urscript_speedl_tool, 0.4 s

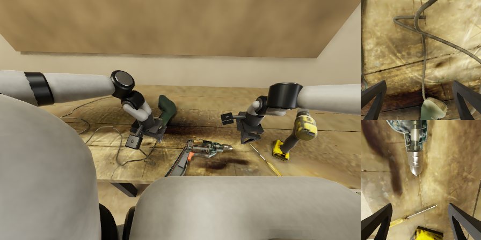R 272 412 308, 0 100 -1, 13 1 99, 71. L -123 422 299, 0 100 -1, -95 0 30, 86. Base. Camera 535, 1 72 69, 100 -1 0

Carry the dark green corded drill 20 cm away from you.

speedl(in_tool([0.067, -0.006, 0.022, 0.00, 0.00, 0.00]), a=5) # right
rq_move(50) # right
speedl(in_tool([0.061, -0.124, 0.016, -0.01, 0.01, 0.19]), a=5) # left
rq_move(7) # left
set_base([0.000, 0.000, 0.000])
